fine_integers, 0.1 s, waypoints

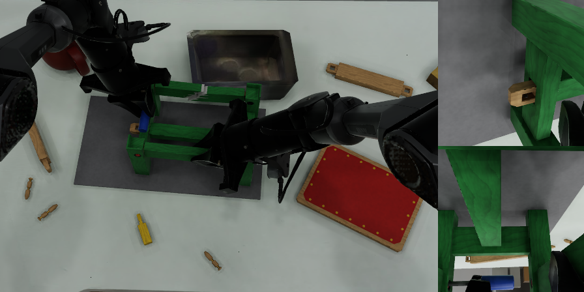R 341 58 90, 6 70 -71, -100 9 0, 14. L 419 153 94, -18 -33 -93, -8 -93 35, 13. Camera -23 23 955, 40 1 -92, 2 -100 0
34065,5798,8974,-16706,18290,6876,1390,41938,15286,9411,27804,-1620,-2323,1296

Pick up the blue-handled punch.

32852,6372,8974,-17059,17996,7191,0,43334,15516,9611,27833,-1397,-2217,0
